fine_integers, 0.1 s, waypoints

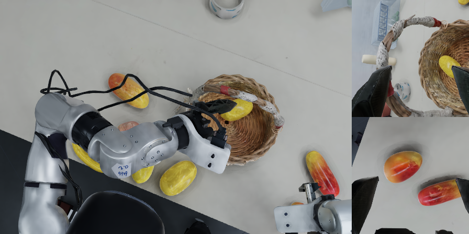R 215 -302 101, 6 5 -100, 88 48 7, 81. L 299 -78 236, 63 -61 -48, -63 -4 -77, 62. Camera 113 -51 921, 22 9 -97, 37 -93 0
21520,-30208,10107,15909,26747,1083,8058,29859,-7805,23577,-15518,20563,-15094,6224

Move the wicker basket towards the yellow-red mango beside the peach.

21528,-30164,10097,15911,26751,1080,8180,30565,-7954,24577,-15200,20441,-15104,6310
